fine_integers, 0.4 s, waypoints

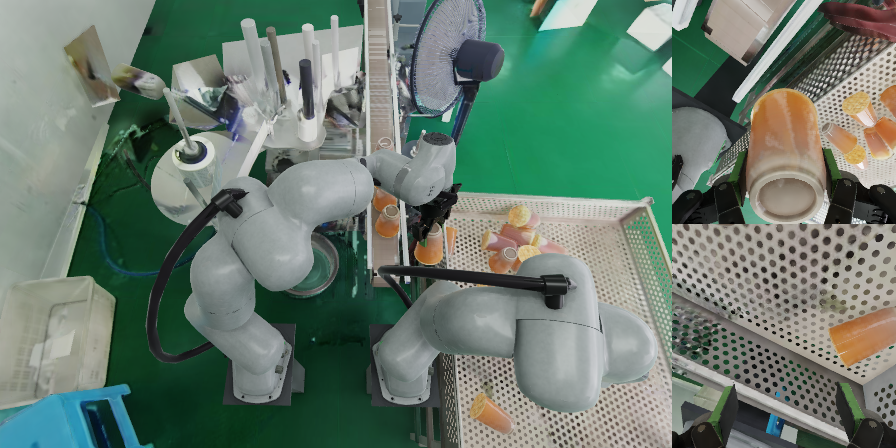R -49 -547 28, 6 37 -93, -89 -39 -22, 88. L 293 -294 207, -28 -13 -95, 65 -76 -8, 66. Camera -162 -27 1178, 45 1 -89, 1 -100 -1
-4937,-54744,2782,-23546,14751,2136,8760,29275,-29371,20680,28811,10859,-4788,6631

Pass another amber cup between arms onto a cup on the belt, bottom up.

-9017,-55944,-933,-21451,19231,4141,8760,30527,-25141,20839,28814,11842,-2314,4384
